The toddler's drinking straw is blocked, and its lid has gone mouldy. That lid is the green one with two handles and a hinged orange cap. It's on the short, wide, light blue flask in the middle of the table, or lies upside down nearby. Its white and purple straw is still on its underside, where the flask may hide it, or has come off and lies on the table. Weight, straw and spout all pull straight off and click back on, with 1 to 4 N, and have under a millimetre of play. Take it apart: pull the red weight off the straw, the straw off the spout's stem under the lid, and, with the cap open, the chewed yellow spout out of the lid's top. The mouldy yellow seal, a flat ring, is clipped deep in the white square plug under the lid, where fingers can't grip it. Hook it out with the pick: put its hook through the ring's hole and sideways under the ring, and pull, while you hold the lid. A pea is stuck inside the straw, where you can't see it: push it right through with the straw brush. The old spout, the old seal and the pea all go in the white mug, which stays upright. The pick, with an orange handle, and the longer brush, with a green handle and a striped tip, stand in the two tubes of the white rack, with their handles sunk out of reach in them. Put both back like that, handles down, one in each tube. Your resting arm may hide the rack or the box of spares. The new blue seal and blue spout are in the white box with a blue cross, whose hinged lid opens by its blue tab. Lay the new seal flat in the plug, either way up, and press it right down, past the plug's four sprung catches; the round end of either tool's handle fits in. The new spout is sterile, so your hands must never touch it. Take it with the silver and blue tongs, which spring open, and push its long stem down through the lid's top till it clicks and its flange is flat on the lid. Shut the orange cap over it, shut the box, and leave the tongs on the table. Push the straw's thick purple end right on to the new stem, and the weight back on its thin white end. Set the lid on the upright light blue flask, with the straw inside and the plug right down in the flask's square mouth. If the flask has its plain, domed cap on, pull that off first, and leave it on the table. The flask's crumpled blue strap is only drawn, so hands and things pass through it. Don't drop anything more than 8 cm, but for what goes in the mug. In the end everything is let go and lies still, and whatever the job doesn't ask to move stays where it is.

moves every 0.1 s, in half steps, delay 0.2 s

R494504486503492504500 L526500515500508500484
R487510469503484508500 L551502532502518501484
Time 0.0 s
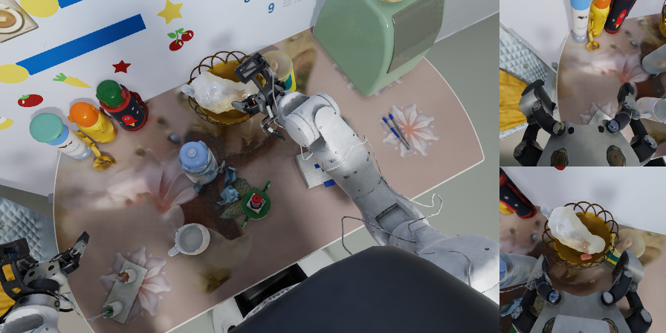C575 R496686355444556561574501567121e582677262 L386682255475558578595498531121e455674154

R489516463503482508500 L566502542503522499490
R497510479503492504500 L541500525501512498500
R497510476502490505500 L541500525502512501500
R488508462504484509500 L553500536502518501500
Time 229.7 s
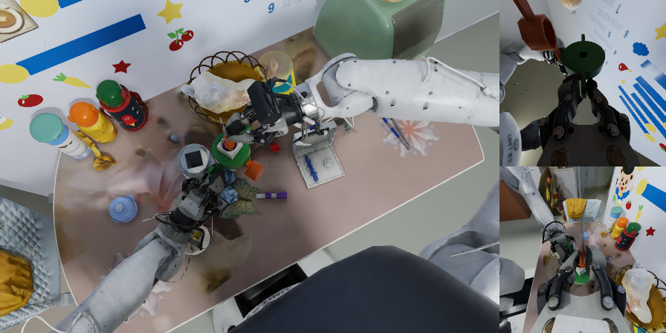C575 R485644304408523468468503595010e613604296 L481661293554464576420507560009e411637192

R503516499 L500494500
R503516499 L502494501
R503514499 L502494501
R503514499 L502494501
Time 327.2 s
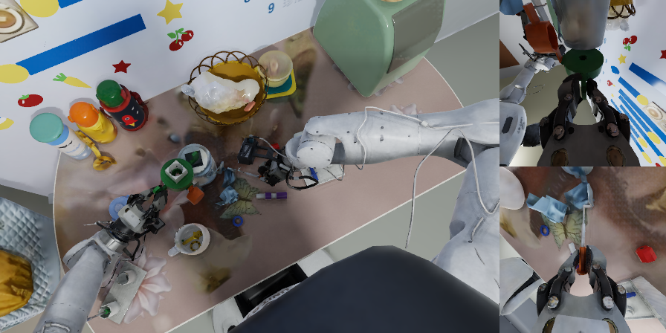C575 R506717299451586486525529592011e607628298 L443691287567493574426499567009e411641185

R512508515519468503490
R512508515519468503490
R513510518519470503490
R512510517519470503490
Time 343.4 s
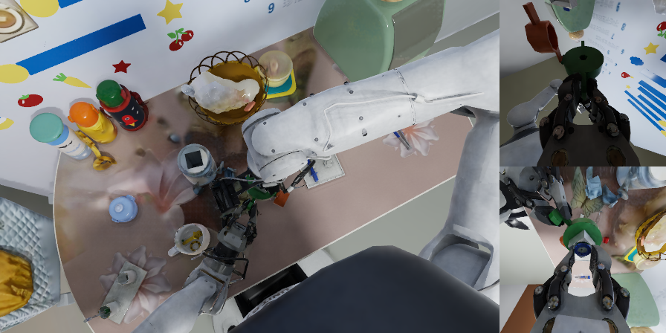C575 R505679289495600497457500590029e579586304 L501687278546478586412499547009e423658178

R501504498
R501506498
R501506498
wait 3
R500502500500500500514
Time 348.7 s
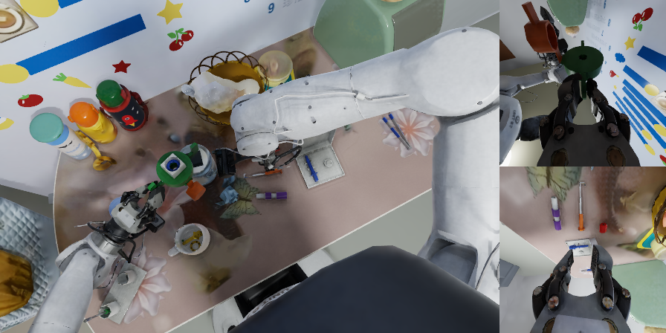C575 R510697307515599502480501598033e564589304 L445675286566487574425499567009e408638175

R496556494 L493548501494500504493
R498536495 L493528501
R499528497 L496518500
R497528501 L498516499
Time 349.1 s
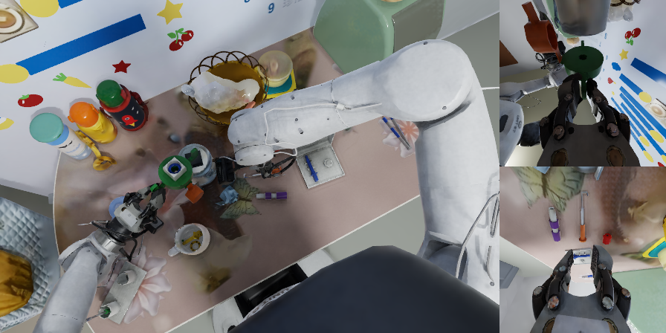C575 R509708305515599501481502598033e559596305 L444685287567492574426500567009e410642178

R498530499 L501518498
R498524499 L501514498497500501493
R498518499 L501512498
R497514501 L498512499
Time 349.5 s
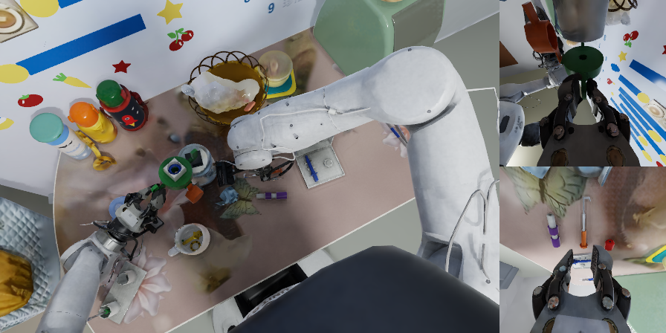C575 R509714305515599501481502598033e557599305 L443688287566492574425500567009e411643180

R496512503 L498514499
R499512502 L501516498
R499508502 L501514498
R499504502 L501514498
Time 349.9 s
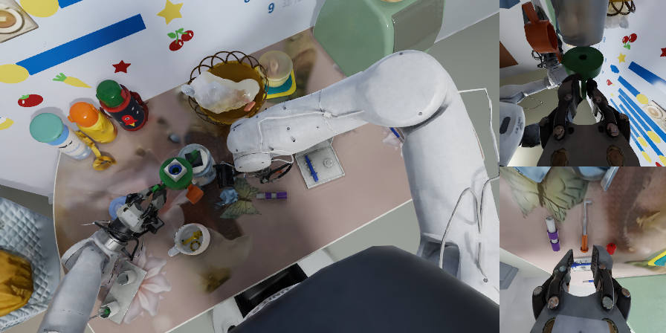C575 R509717304515599501481502598033e556601305 L443690287566493574425500567009e412644180

R498500504 L499510497
R498498504 L499506497
R497498505 L501504498
R498500504
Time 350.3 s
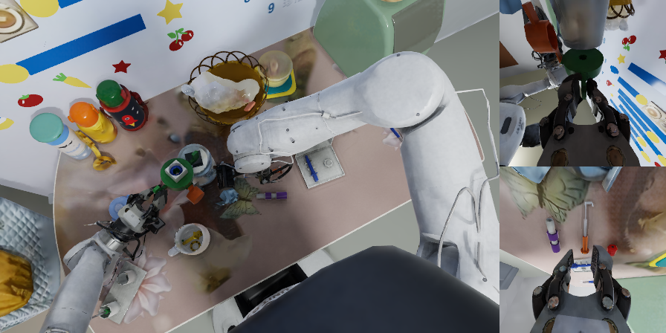C575 R509718304515599501481502598033e555602305 L443691287566493574425500567009e412645181

hold
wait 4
R501518503502500492500
R502534505505498487500
R503538499502498487500
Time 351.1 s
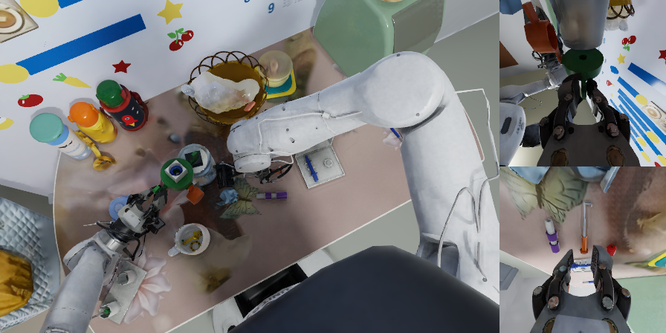C575 R508718305516599502481501598033e555602305 L443691287566493574425500567009e412645181

R503524499500500491500
R504520500
R504520500
R505520498501498498500
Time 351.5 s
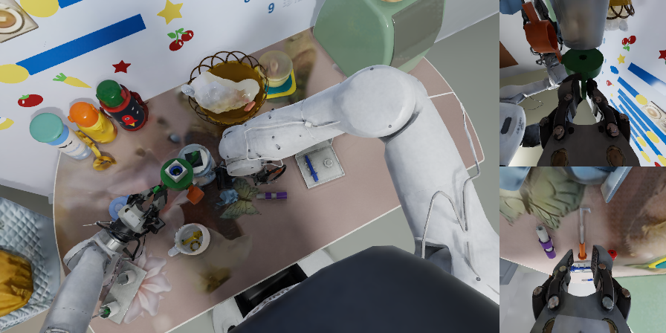C575 R508724305523597504480501598033e549607304 L443691287566493574425500567009e412645181

R504516497
R504514497499500497500
R504514500
R504514500
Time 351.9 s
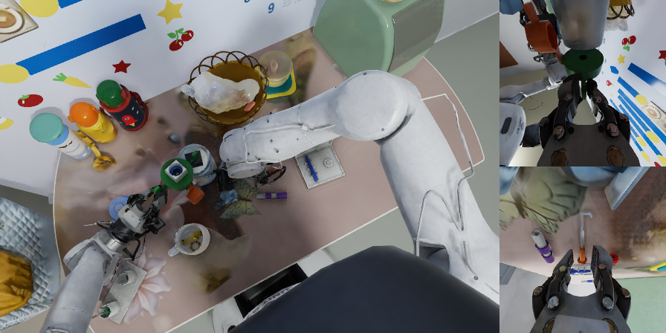C575 R509727305524597505480500598033e548609303 L443691287566493574425500567009e413645181

R505512498
R503506499500500500467
R501502498500500500467
R501500498500500500480
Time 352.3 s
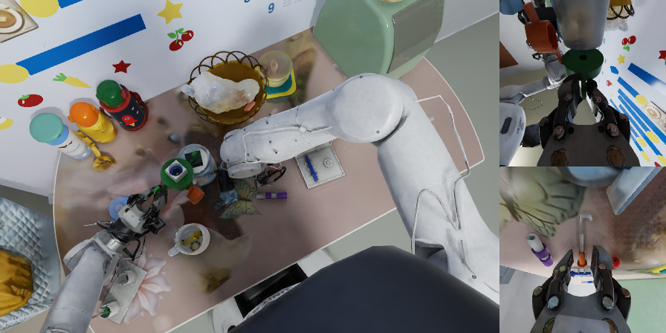C575 R510729306524597504480501598027e547611303 L443691287566493574425500567009e413645181

R501500498500500500490
R501500498500500500490
R501500498500500500490
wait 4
R501472498
R501442498
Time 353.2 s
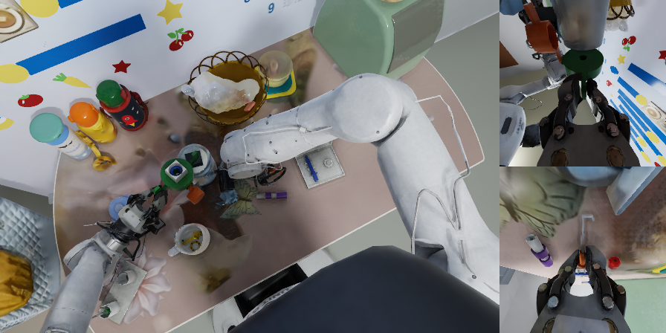C575 R510729306524597505480500598011e548610303 L443691287566493574425500567009e413645181

R489428504499500506490
R483428503495500513490
R477432502493500523490
R470436503491500531490
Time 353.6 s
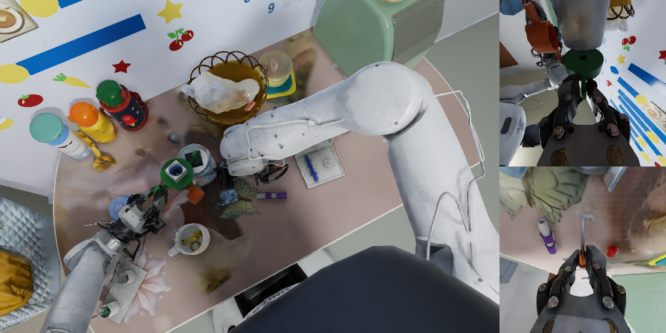C575 R510719305522597503480501598011e552604304 L443691287566493574425500567009e413645181

R468436502489498535490
R466436501488500537490
R466438501489500539490
R466438501489500539490e584496502
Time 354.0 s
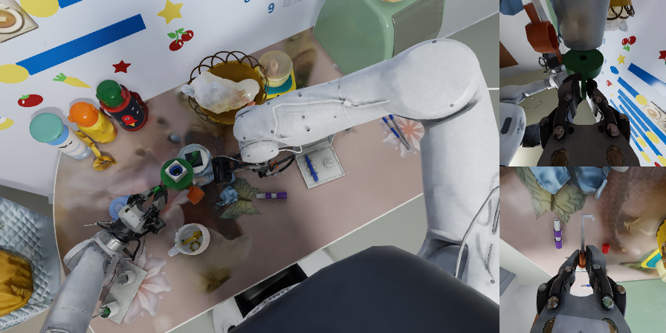C575 R504707304501600496478504597011e565596306 L443691287566493574425500567009e413645181

R467438499488500537490
R464436500487500538490
R466436501487500538490
R468438502488500537490
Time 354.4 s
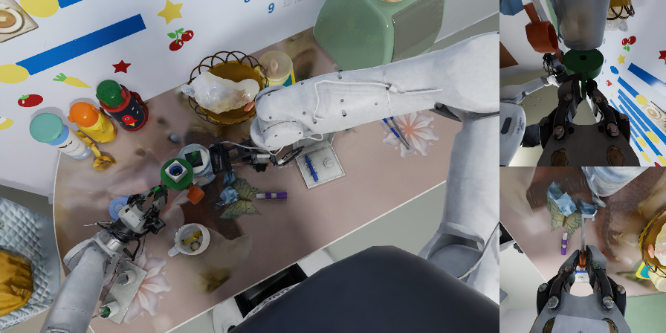C575 R497695304474596487476507597011e580595306 L443691287566493574425500567009e413645181

R466442501490500538490
R463444502490500538490
R458456499487500538490
R453466499487500538490
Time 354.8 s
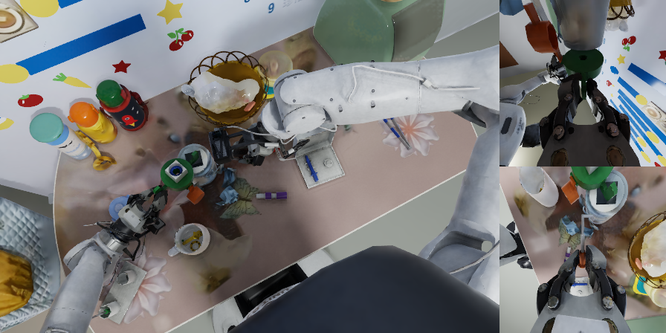C575 R490683303450584479473508596011e591597305 L443691287566493574425500567009e413645181

R453478499486500536490
R449482499487500534490
R449486499487500534490
R448484496486500536490
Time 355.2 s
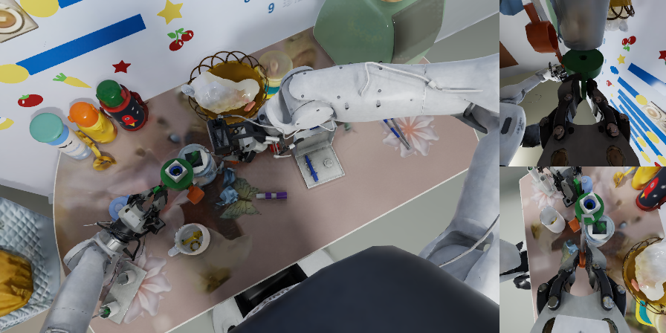C575 R480676302429564471470509595011e594602304 L443691287566493574425500567009e413645181

R448486496486500536490
R448486496488498537490
R448488496489498535490
R446488495487500534490
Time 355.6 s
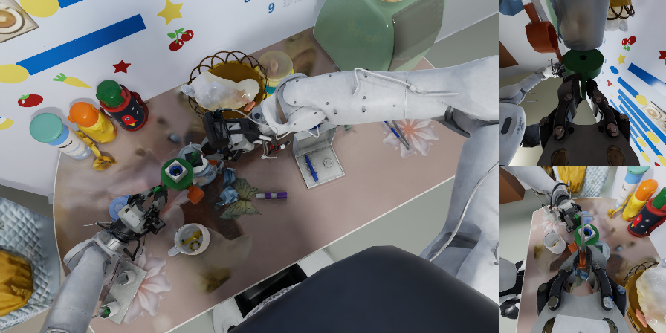C575 R469671302415540466467509594011e591609306 L443691287566493574425500567009e413645181

R449488494487500534490
R457494496488498528490
R470500498491500518490
R475504496495500513490
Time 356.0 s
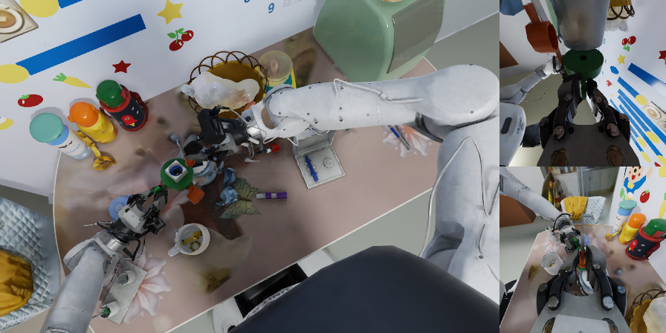C575 R459668301408515463464508593011e584617307 L443691287566493574425500567009e413645181

R478506495496500512490
R480508495497500510490
R488512496
R493514496
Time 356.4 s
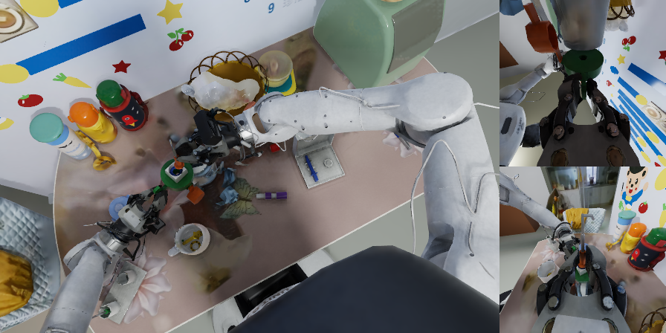C575 R454668300407504462463508592011e578623307 L443691287566493574425500567009e413645181

R493512496
R493512496
R495514497
R496508500
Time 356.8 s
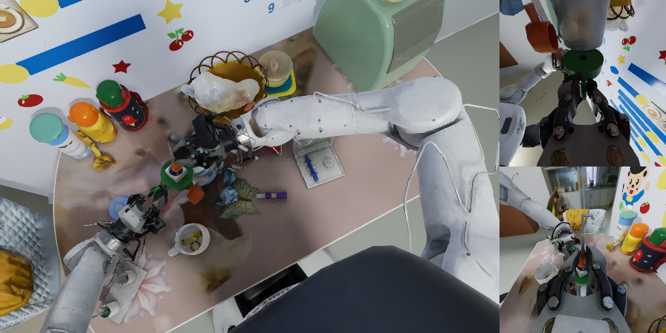C575 R452670298407502462463507592011e576625307 L443691287566493574425500567009e413645181

hold
hold
hold
R497506501
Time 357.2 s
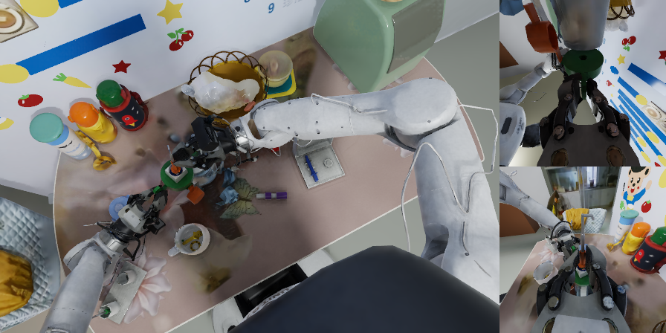C575 R452672298407502462462507592011e575626307 L443692287566493574425500567009e413645181

R496512500504500500490
R496514498
R498514499
R498516499
R500512500
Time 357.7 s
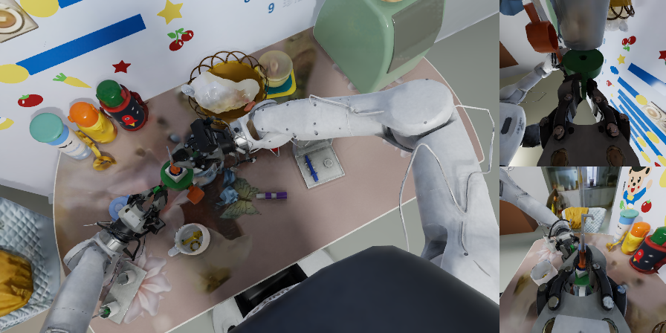C575 R451673298407503462463505593011e574627306 L443692287566493574425500567009e413645181

R500506500
hold
hold
hold
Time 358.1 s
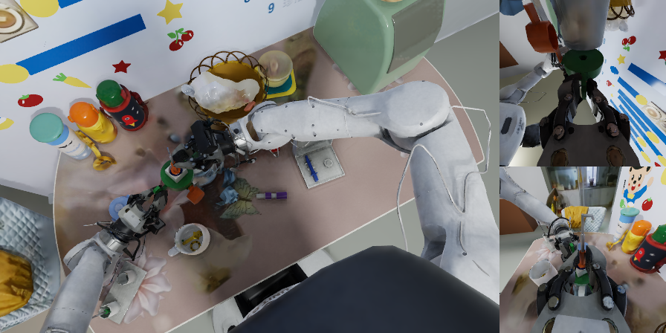C575 R451675298407503462463505593011e573627306 L443692287566493574425500567009e413645181

R501502498
R502504496
R502506496
R502506496
R501506498
R501506498
R501506498
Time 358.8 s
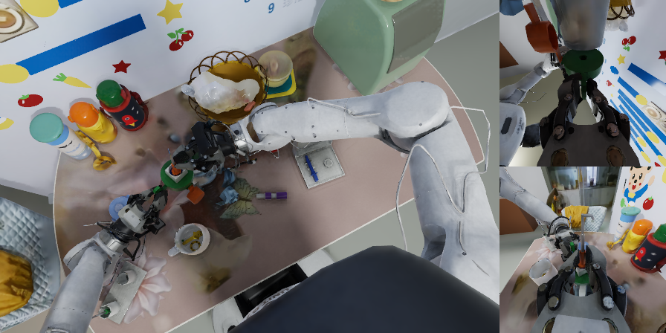C575 R451676298407503462463505593011e573628306 L443692287566493574425500567009e413645181

R501504498
R501504498
R501504498
R501504498
R501504498
R501504498
R501504498
hold
R501506498
R500504500
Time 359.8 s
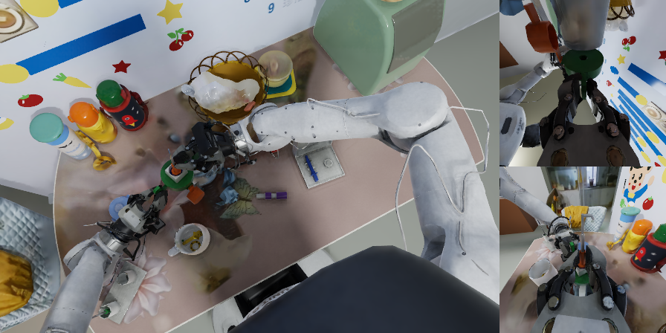C575 R451676298407503462463505593011e573628306 L443692287566493574425500567009e413645181

hold
R498496504
R498496504
R499494502
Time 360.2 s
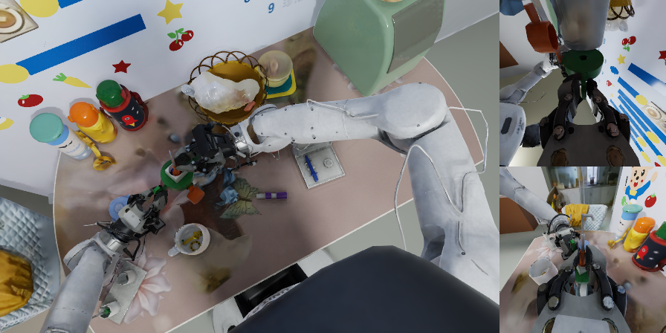C575 R451678297407504462462506592011e573628306 L443692287566493574425500567009e413645181

R499494502
R499496502
R498496504
R500494504
R500494504
R498496504
R498496504
R500494504
R500494504
R499496502
R499496502
R500494504
R500494504
R498496504
R498496504
R500494504
R501494503
R501496503
R500496504
R500496504
R500496504
R501470507
R503446513
R513434513501506503490
R525436508502510501490
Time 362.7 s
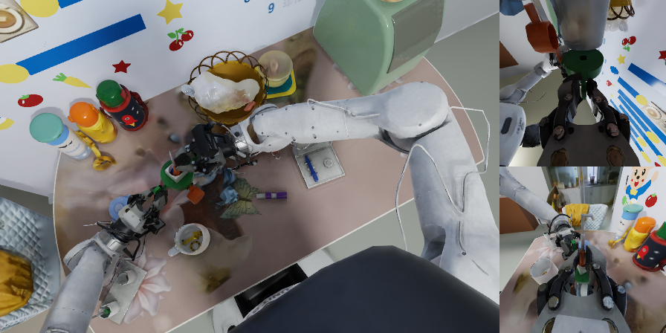C575 R451676297408504462462506592011e574627306 L443692287566493574425500567009e413645181

R545468491503514499490
R558492482503520499490
R554508478501516498490
R544518475501516498490
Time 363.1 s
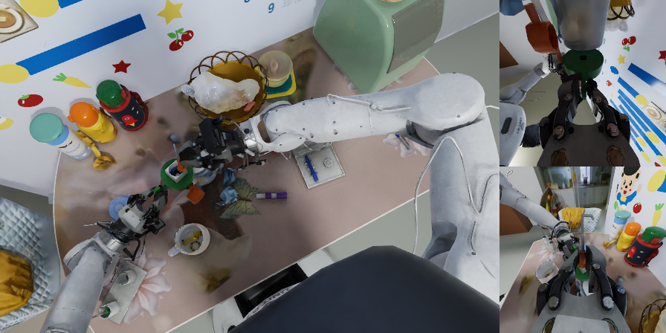C575 R458669297405506471471504596010e584622306 L443692287566493574425500567009e413645181

R542534474501518498490
R548546468499518497490
R531528480498510499490
R526532480498508499490
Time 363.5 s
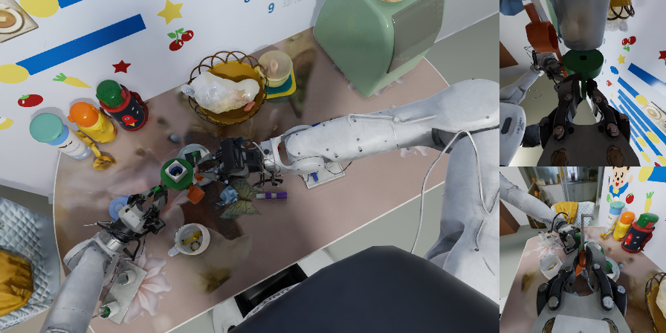C575 R467675292402508483484503599010e594623304 L443692287566493574425500567009e413645181

R530542481501514498490
R538558470500516496490
R524536479499510497490
R524536479499510497490
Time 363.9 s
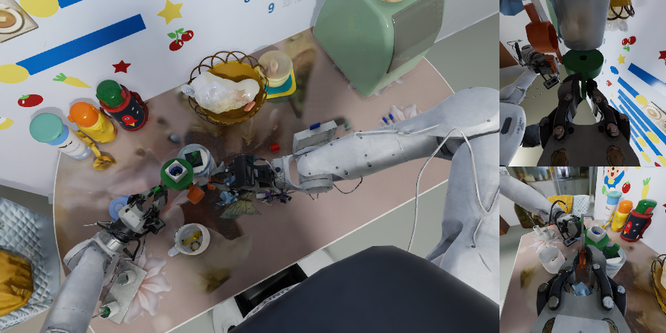C575 R473683288401510492493502600010e598627302 L443692287566493574425500567009e413645181

R530542481503516499490
R538558470499516497490
R523538476499510497490
R523536476499510497490
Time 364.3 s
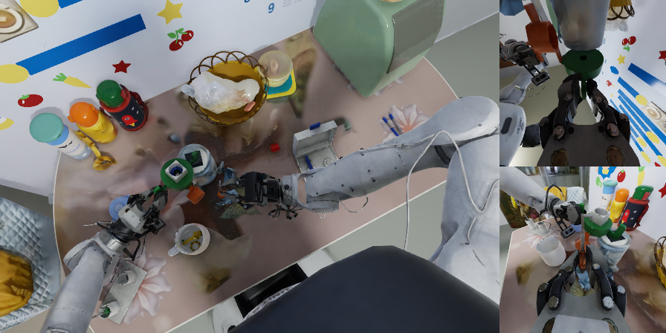C575 R479693284401512502503501600010e599632300 L443692287566493574425500567009e413645181

R528542476501514498490
R538556465500516496490
R525536477499510497490
R520534483499508497490
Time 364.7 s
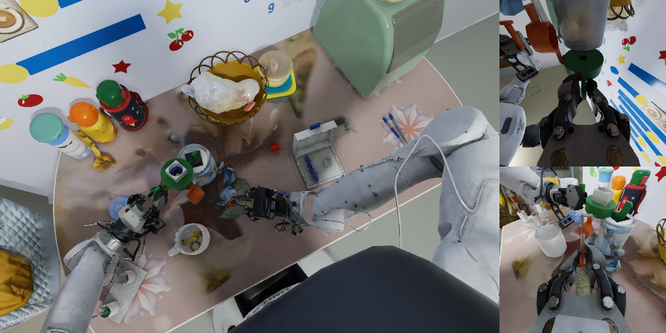C575 R485702279402515512512500599010e599637298 L443692287566493574425500567009e413645181

R518534491501510498490
R518536487501508498490
R514528489500508500490
R506514496
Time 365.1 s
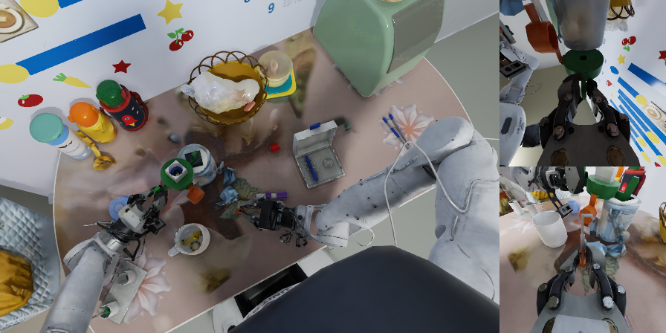C575 R490710275403517518518499598010e598643296 L443692287566493574425500567009e413645181

R500512500
R500512504
R501514503
R500512504502502501490
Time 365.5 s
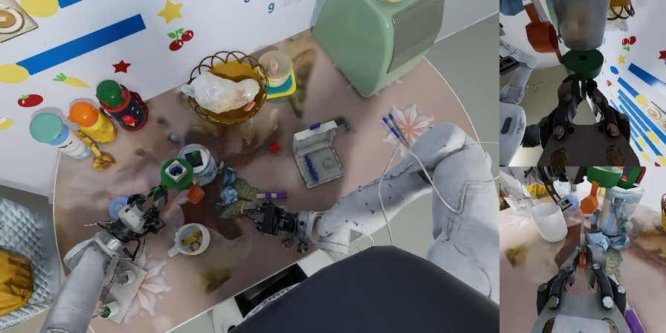C575 R492714273404517520521500598010e597646294 L443692287566493574425500567009e413645181

R498510504
R497510505
R497512505
R496506507e504508493
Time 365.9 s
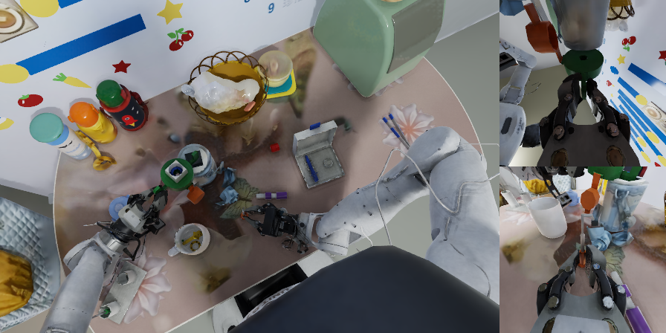C575 R492717273404517521521499598010e597648293 L443692287566493574425500567009e413645181

R499504506500502500522
R503502508499502497522
R501500507501502498518
R498496508
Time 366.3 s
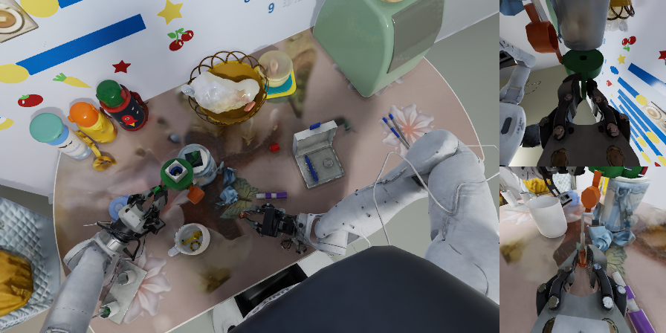C575 R492718273404517521521499598021e597650292 L443692287566493574425500567009e413645181

R497496505
R497496505
R497496505
R497496505
R497496505
R497496505
R498496504
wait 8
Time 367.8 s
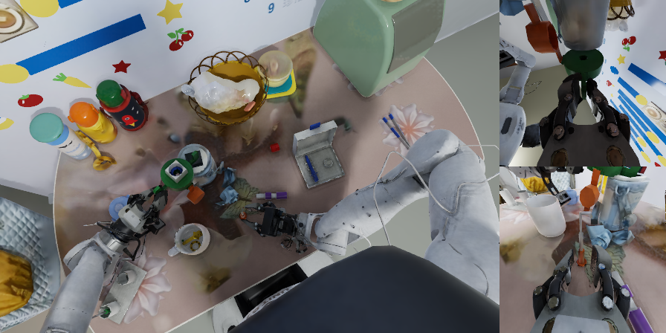C575 R492718273404517522522499598031e598649292 L443692287566493574425500567009e412644181

R527496496 L500480500
R553490489 L500462500
R571490493496502496507 L497452501
R573490501492506494507 L496452503
R570486517491510491500 L497468501503502499493
R565484526489510490500 L497478501
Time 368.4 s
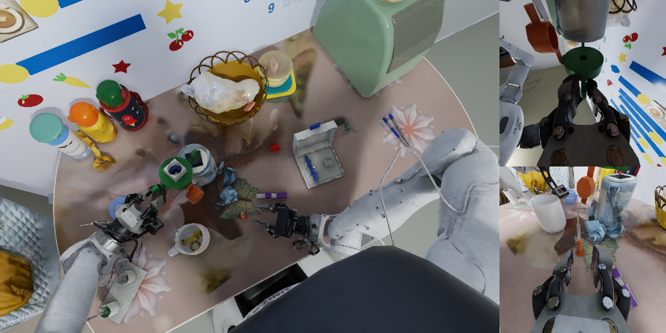C575 R502716273404519523523500597035e604645292 L444686286567494574425500567009e410642178

R559482530489510490500 L497486501
R560484533490512488500 L497488501
R561484535488512487500 L497488501500502500493
R564486537488512487500 L497490501
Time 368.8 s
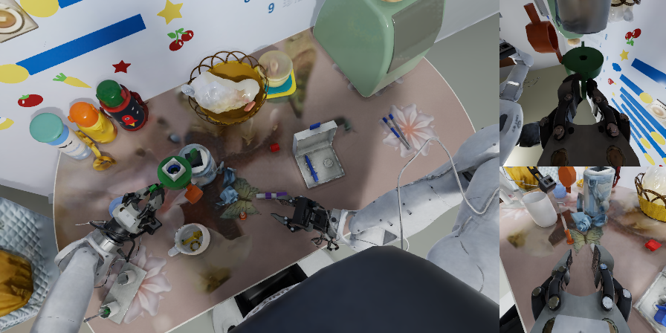C575 R515713278408527528531505595037e616635289 L444683286567494574426500568009e409640177

R543490526495508493500 L497490501
R543492526495508493500 L500494500
R552492531490510488500 L497492501
R565490540489514486500 L497492501
